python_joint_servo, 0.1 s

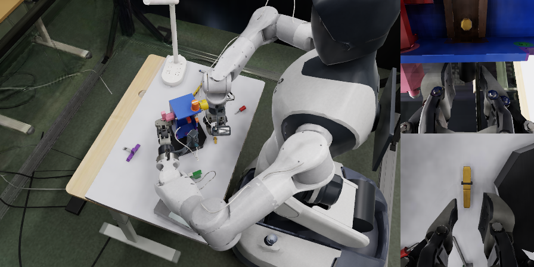R joints -15 -61 -9 -100 -25 -38 64, 331 -15 38, -8 22 -97, 91 40 1, 26. L joints 30 -40 11 -83 106 38 21, 497 103 172, 48 -88 1, 0 -1 -100, 31. Camera 110 743 1244, 19 -51 -84, -94 -35 0
right.servo_j([-0.265, -1.064, -0.166, -1.743, -0.431, -0.658, 1.122])
right.gripper.move(0.026)
left.servo_j([0.525, -0.704, 0.191, -1.447, 1.853, 0.656, 0.363])
left.gripper.move(0.031)

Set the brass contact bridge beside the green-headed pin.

right.servo_j([-0.299, -1.080, -0.177, -1.717, -0.470, -0.652, 1.097])
left.gripper.move(0.032)
